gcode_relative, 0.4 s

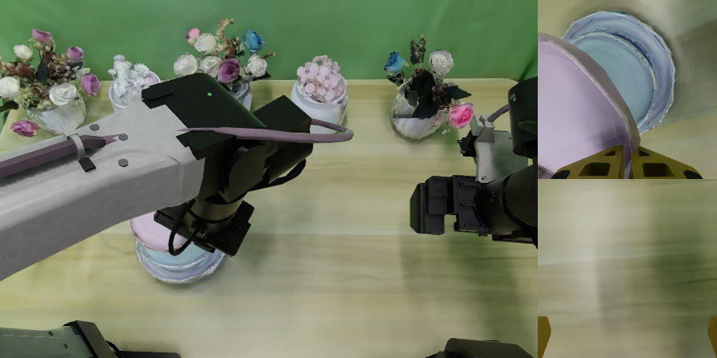R 196 -240 132, 25 -1 -97, -6 -100 -1, 93. L 176 102 124, 10 27 -96, -38 -88 -28, 2. Camera 1 2 589, 48 2 -88, 3 -100 -1

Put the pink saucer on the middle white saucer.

T1 G91 G1 X0.0 Y0.0 Z0.0 A0.0 B0.0 C0.0 S93.7
T2 G91 G1 X0.2 Y0.0 Z0.0 A0.0 B0.0 C0.0 S0.0
